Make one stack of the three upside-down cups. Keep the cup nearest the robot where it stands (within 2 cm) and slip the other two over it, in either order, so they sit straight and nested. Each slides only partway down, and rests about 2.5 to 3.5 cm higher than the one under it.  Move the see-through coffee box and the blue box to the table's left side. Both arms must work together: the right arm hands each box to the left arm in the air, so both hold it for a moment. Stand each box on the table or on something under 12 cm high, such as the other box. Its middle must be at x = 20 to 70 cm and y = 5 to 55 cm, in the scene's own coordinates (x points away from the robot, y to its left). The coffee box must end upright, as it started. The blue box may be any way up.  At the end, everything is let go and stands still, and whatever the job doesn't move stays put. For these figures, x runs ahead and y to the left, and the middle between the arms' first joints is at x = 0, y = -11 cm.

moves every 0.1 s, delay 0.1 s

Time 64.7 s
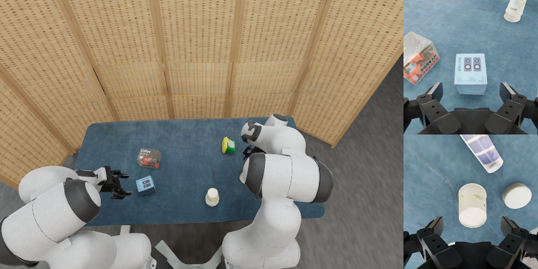C556 R570775381477594475573500432085e559640306 L415771355566571526537500407085e419635279

R499500498
R499500498
R496510495
R494519492
R494520493
R493524495
R492525498
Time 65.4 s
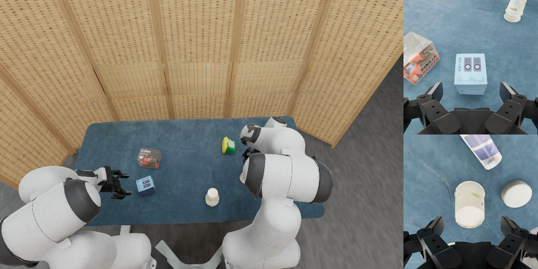C556 R570778377477594475573499432085e559640307 L415771355566571526537500407085e419635279

R492526500
R492526501
R493524502
R494519504
R493517505
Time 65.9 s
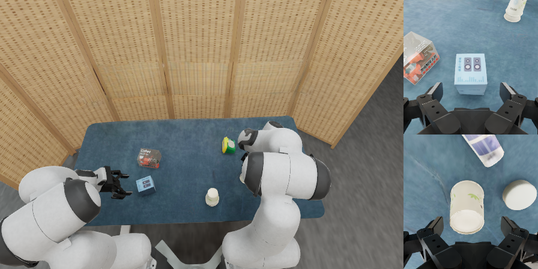C556 R569783375479594474573498432085e559641309 L415771355566571526537500407085e419635279

R493516505
R492517505501501503500
R491518504501501503500
R492517504501501503500
R493515505501500503500
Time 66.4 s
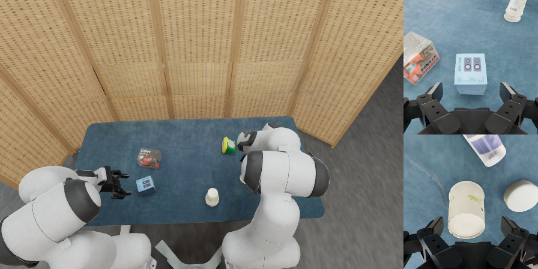C556 R568786375479594473573497432085e559642310 L415771355566571526537500407085e419635279

R494513506502500503500
R494511507502500503500
R494510507502500503500
R494510506502500503500
R494510506502501503500
R494510506502501503500
R494510506502500503500
R494510506501500503500
R494510506501500503500
R494510505501500503500
R494510505501500503500
R494510505501500503500
R494510505501500503500
R494510505501500503500
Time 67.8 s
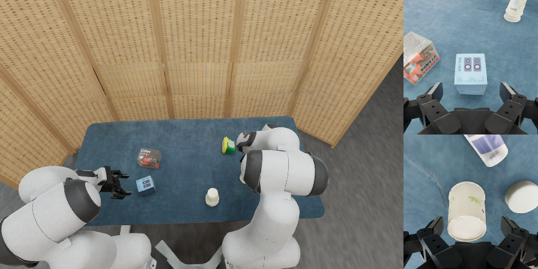C556 R568787375479594474573498432085e559642312 L415771355566571526537500407085e419635279

R496509506
R498507505
R499503505
R499500505
R499498506
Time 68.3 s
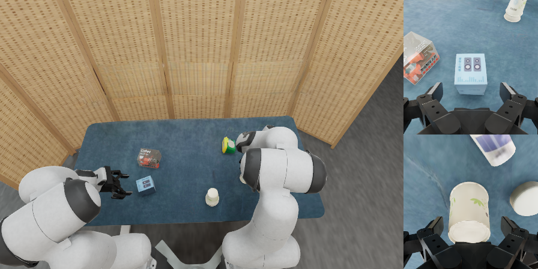C556 R567789375477594474573499432085e559643313 L415771355566571526537500407085e419635279

R499498506
R499498505
R499499505
R499499504
R499499504
R499499504
R499499504
R499499504
R500499504
R500499503
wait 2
